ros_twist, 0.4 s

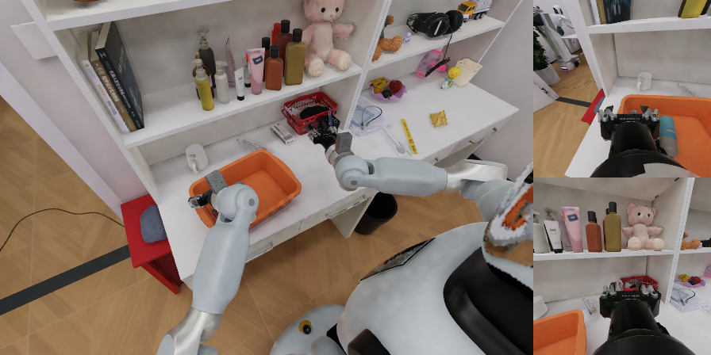R 611 -319 268, 92 -35 -17, -35 -94 0, 56. L 630 172 169, 76 16 -63, 16 -99 -5, 82. Camera 86 246 895, 51 -33 -79, -55 -84 0

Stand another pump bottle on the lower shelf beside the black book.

right_twist: {linear: {x: 0.001, y: -0.003, z: 0.001}, angular: {x: 0.00, y: 0.00, z: 0.00}}
right_gripper: {position: 0.058}
left_twist: {linear: {x: -0.031, y: -0.230, z: -0.117}, angular: {x: 0.13, y: 0.73, z: -0.31}}
left_gripper: {position: 0.082}
